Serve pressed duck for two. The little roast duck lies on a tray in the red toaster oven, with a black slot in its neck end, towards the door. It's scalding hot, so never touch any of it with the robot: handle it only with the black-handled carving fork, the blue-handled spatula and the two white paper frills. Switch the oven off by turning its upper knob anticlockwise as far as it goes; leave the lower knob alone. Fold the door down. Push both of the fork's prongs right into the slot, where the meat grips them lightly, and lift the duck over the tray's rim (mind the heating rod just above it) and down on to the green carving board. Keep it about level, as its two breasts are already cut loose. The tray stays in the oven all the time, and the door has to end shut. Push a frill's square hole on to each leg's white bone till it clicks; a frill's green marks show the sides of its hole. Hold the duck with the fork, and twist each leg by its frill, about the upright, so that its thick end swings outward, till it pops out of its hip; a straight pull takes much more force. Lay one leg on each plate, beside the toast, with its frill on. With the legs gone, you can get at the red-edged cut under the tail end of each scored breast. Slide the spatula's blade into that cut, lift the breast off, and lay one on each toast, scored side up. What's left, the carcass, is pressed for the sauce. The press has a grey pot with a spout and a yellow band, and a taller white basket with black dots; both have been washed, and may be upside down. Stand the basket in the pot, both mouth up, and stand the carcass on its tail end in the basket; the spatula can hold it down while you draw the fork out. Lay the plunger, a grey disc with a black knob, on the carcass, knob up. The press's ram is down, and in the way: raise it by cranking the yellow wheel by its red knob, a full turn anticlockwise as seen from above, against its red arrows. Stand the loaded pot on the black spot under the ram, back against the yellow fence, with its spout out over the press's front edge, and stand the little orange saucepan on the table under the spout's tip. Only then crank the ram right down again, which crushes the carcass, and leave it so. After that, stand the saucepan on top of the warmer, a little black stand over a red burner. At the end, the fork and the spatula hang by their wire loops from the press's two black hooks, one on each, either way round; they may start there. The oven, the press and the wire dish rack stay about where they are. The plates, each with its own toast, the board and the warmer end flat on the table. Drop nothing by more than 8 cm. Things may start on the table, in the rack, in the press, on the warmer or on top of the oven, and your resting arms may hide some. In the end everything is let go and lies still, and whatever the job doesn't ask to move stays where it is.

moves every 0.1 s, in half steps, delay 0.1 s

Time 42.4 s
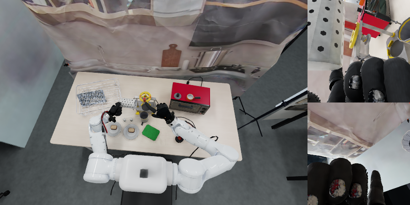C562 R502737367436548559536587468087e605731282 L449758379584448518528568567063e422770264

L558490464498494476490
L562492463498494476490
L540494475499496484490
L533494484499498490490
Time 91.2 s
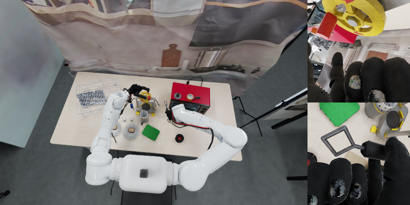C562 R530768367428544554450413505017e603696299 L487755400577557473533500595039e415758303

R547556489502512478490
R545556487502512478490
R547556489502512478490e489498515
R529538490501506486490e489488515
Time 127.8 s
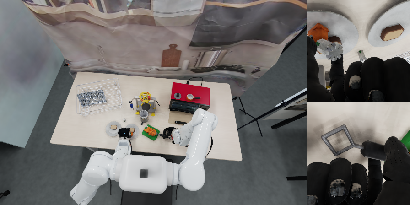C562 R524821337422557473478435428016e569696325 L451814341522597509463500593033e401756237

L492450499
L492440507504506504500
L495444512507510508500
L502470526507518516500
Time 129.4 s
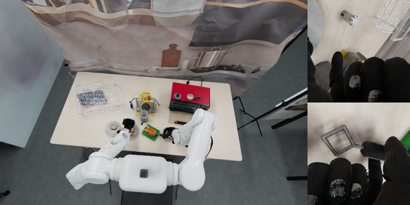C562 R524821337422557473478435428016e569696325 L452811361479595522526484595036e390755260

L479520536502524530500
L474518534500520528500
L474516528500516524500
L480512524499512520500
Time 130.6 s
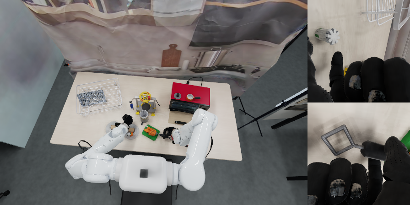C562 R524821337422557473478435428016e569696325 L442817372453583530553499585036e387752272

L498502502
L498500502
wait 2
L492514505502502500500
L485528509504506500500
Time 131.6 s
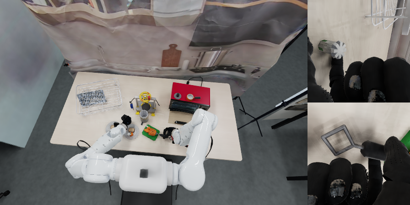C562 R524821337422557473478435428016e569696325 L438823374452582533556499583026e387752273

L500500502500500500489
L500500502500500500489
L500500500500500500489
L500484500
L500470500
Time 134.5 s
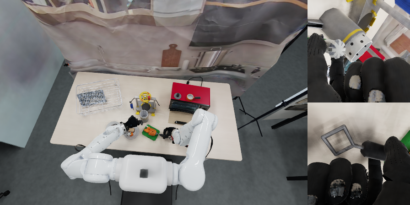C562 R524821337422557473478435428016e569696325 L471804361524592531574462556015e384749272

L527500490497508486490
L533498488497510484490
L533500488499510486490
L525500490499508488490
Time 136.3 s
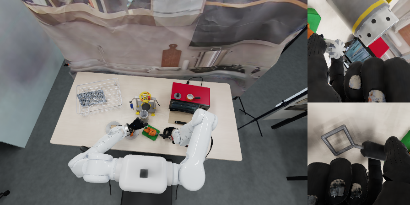C562 R524821337422557473478435428016e569696325 L483806357541587526573451548015e390755274

hold
L506502498500500504490
L512502497501498510490
L514502495501498508490
L514502495
L510508495
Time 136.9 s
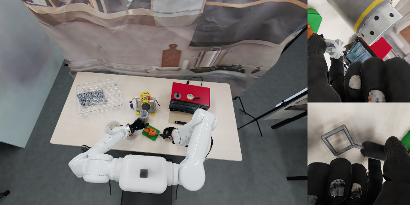C562 R524821337422557473478435428016e569696325 L485806357536589527574455549015e390755274

L508510495
L506512498
L508512497
L508510497
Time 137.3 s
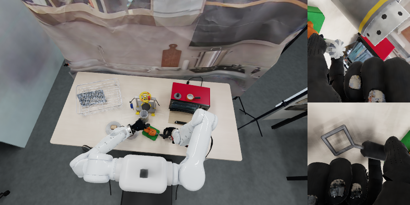C562 R524821337422557473478435428016e569696325 L487808356536589527575455549015e392756274

L508508497
L508510497
L508512495
L508512493
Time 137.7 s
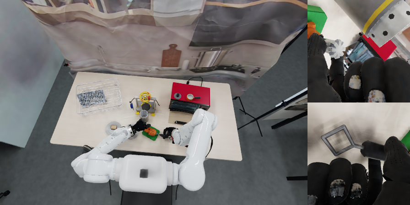C562 R524821337422557473478435428016e569696325 L488810356536589527574455549015e393757274

L508510495
L506508496
L500500500500500500490
L500500500
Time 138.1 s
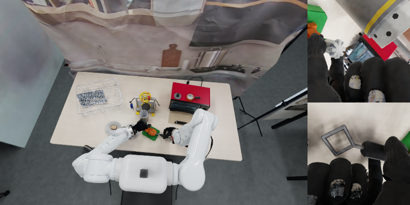C562 R524821337422557473478435428016e569696325 L489811356536589528574454549015e394758275

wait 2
L502502498
L504504498
L506506498
L506508496
L504508494
L504508494
L502508494
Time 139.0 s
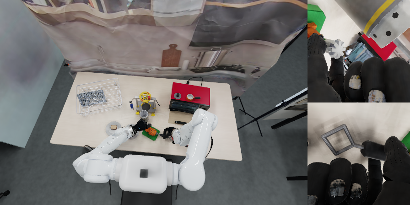C562 R525821337422557473477435428016e569696325 L490811357537588529574453549015e395758274

L500500500500500500490
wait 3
L498500500500490500490
L496498500500480500490
L496498498500472500490
L498498498500468500490
L500498496498468498490
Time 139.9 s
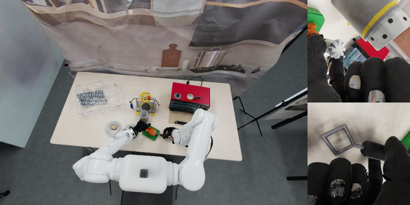C562 R524821337422557473478435428016e569696325 L489811357531588535565454560015e396759270

L500498496498470498490
L500498496500470498490
L500498496500468498490
L500500496498468500490
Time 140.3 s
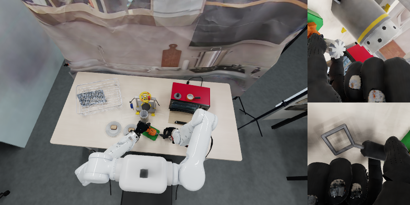C562 R524821337422557473478435428016e569696325 L488810357523588541550453573015e400762263

L500500494498468500490
L500496502500474498490
L501496508500480498490
L499482518500488500490
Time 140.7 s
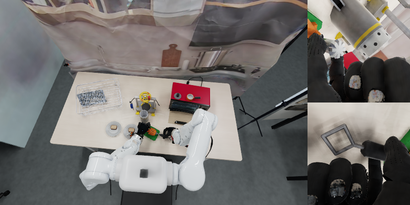C562 R524821337422557473478435427016e569696325 L488810357514588545534453582015e406765258

L500472522
L502448522
L499436518
L499458510
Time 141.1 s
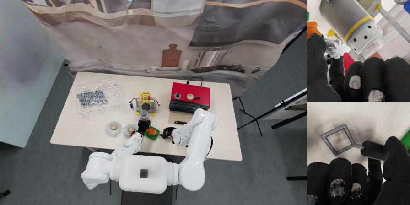C562 R524821337422557473478435427016e569696325 L489804360512589544531454583015e407766259

L496482506
L496498502
L496498502
L496500502
L496500502
L496500502
L496498502
L496498502
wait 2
L469502494500492498490
L441504486500484498490
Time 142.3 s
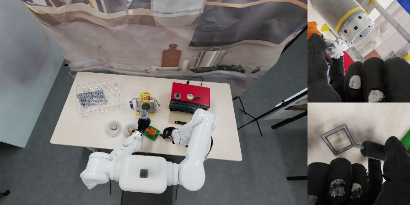C562 R524821337422557473478435428016e569696325 L487800361512588545530453583015e406765258

L427506483500480500490
L451504488500486500490
L451504488500486500490
L439504486502482498490
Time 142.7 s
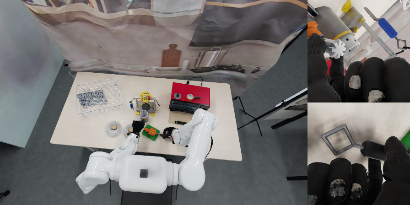C562 R524821337422557473478435428016e569696325 L476801358507588546520453586015e402762253

L429506483502480500490
L453504487500486500490
L451502488500486498490
L437502487502482498490
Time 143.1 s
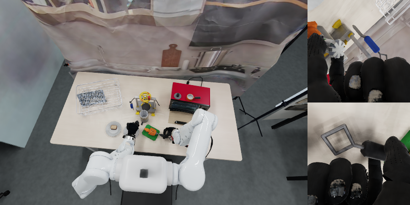C562 R524821337422557473478435428016e569696325 L464802356502588548509452587015e399759247

L429506483500480500490
L453504487500488500490
L451504488500486500490
L439502486502482498490
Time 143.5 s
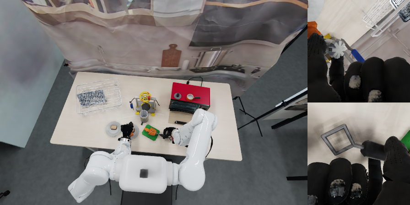C562 R524821337422557473478435428016e569696325 L452802353497588548499452588015e397756243

L429506483500480498490
L451504488500486500490
L451502488500486500490e512492469
L439502486502482500490e517490461
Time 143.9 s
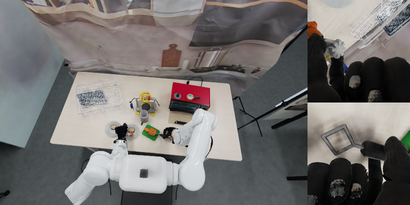C562 R524821337422557473478435428016e569696325 L441803350492588548489452587015e396753238

L427506483500478498490
L449506488500486498490
L451504488500486500490e520494470
L443504486500484500490e529496464
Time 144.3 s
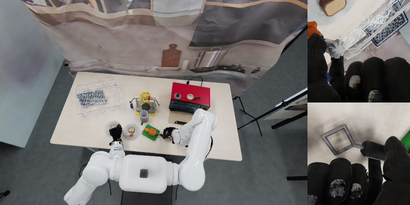C562 R524821337422557473478435428016e569696325 L429804348488587547478451585015e398751233

L443506486500484500490
L453504489500486500490
L467504492500490500490
L475510494500492500490e533506480
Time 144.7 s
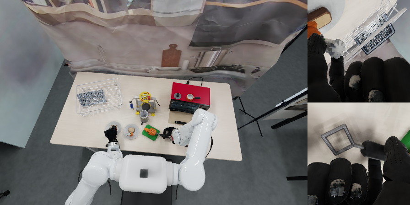C562 R524821337422557473478435428016e569696325 L420804346483587546470451582015e401750228

L479514493e541510479
L481516493500494500490
L484514495
L488512497500496498490
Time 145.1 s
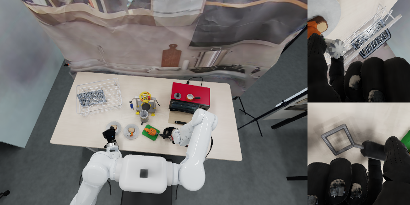C562 R524821337422557473478435428016e569696325 L416806345482587545467451581015e406751225

L488510497e525506492
L488510497502496500490e531508490
L488510495
L492506499
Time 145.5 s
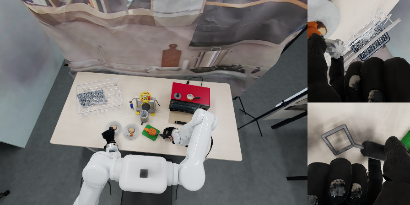C562 R524821337422557473478435428016e569696325 L414808344481587545465451580015e409752224

hold
hold
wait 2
L500506500500498500490
L500512502
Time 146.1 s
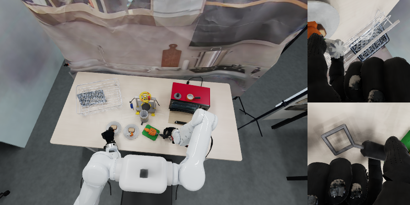C562 R524821337422557473478435428016e569696325 L413809344481587545465451580015e410752224

L502512502
L504512502500498500490e522510500
L504514504e526512500
L500512504
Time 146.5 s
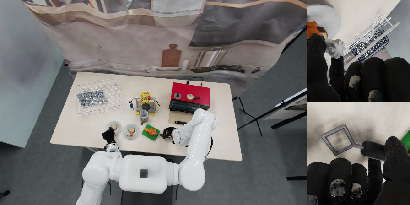C562 R524821337422557473478435428016e569696325 L414811345480587545464451579015e412754224

L498508502
L500510500
L502512500
L502512500e518506499
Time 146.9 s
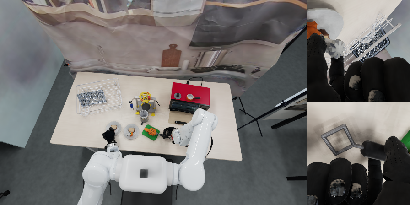C562 R524821337422557473478435428016e569696325 L413813345480587545464451579015e414755225

L502512500e520506499
L500514498
L500500500500500500490
L500500500
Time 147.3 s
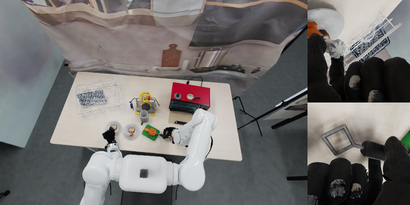C562 R524821337422557473478435428016e569696325 L413814346480586547464449578015e416756225

hold
hold
hold
R500500502500496500490 L500502500500500500514
R500500504500494500490
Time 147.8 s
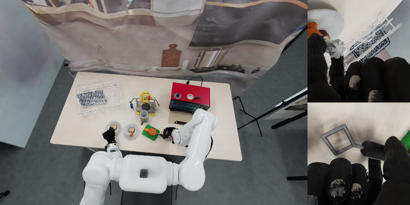C562 R524821337422557473478435428016e569696325 L413814346480586546464450578015e417756225

R503500510500492500490 L500500498500500500512
R503500512502492500490
R505500512502492500490 L502498500500500500515
R505500510500492500490 L502498500500500500514
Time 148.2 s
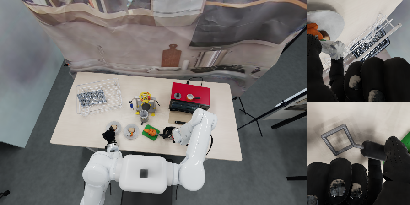C562 R524821338424556468482434427016e568695325 L413814346480586546463450578027e416756225

R505500512500492500490 L505474492500500500507
R503498512502492500490 L509450483
R503498512502494500490 L513440491504508506500e494474470
R503500510502494500490 L516444499505516512500e486478479
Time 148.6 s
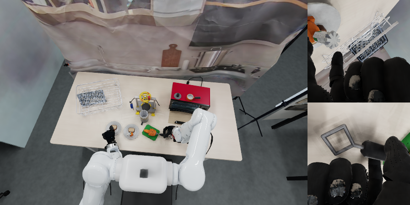C562 R525821339426556464486434426016e568695326 L415808344480586546464449579036e416753222

R503500508 L519464513505524518500
R502500506 L520482525508530522500
L520492529510532523500
L522494528508532524500
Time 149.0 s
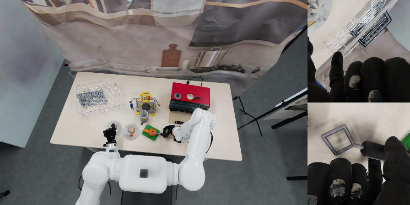C562 R525821340426556463488435425016e568695326 L418801347478581554486442580036e411751222

L524494528508532524500
L524492530508532524500
L522494528508532524500
L522494528508532524500
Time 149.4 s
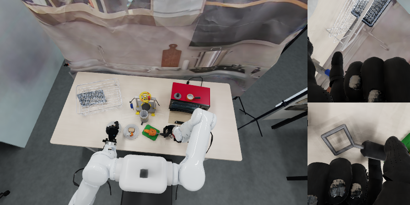C562 R525821340426556463488435425016e568695326 L423800353478574564514438577036e403751228

L522494528508532524500
L524494530508532524500
L522494530508532524500
L522492528508532524500
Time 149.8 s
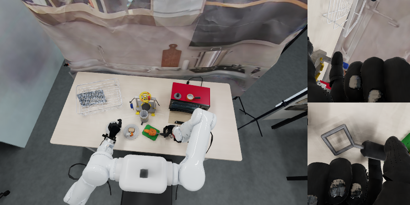C562 R525821340426556463488435425016e568695326 L428798359482566573541438567036e396751236

L522492528508532524500
L522494530508532524500
L522494530508532525500
L522492530508532525500
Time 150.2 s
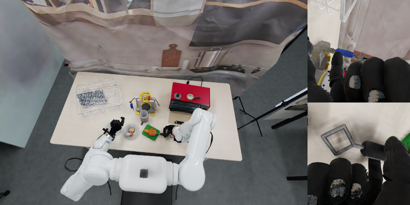C562 R525821340426556463488435425016e568695326 L432796365488559580565444551036e389751245

L522492528508532524500
L522492528508532524500
L522494530508530524505
L522492530508532524505
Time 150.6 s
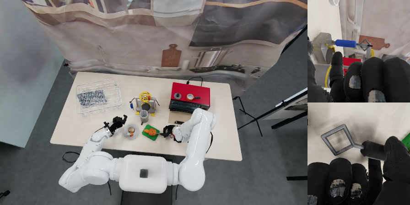C562 R525821340426556463488435425016e568695326 L437795371497553584583454532037e385750256

L520492531508532524500
L518492531510532523500
L520492531508532524500
L520494531508530524500
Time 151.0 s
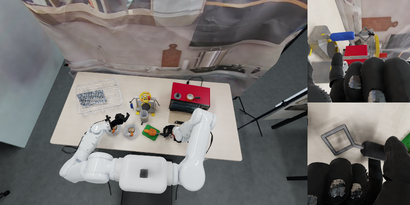C562 R525821340426556463488435425016e568695326 L441793377509549587594468508040e383749268

L520490533508530524500
L522492530508532524500
L520490531508528522500
L518494525505524518500
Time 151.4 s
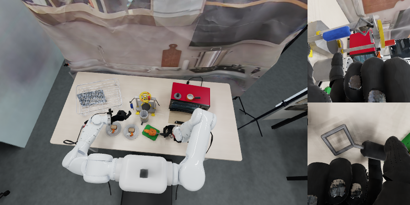C562 R525821340426557463488435425016e568695326 L445791382519547587598483488040e384748279

L515496519505520514500
L507498512503510508500
L507500508503508508500
L509502507503512510500e498486526
